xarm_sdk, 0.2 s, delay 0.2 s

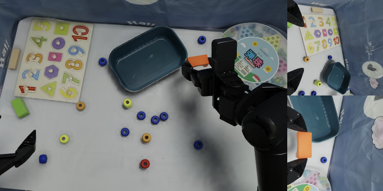R 508 -117 132, 67 19 -72, 27 -96 -1, 60. L 267 333 222, 78 -22 -59, -28 -96 -2, 92. Camera 193 16 878, 25 2 -97, 10 -100 0
right.set_servo_cartesian([507.8, -116.7, 132.0, -179.3, -44.0, 15.3])
right.set_gripper_position(551)
left.set_servo_cartesian([266.6, 333.3, 222.4, -178.3, -54.0, -17.8])
left.set_gripper_position(850)

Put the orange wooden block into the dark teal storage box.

right.set_servo_cartesian([530.5, -75.0, 130.1, -179.9, -43.7, 17.9])
right.set_gripper_position(453)
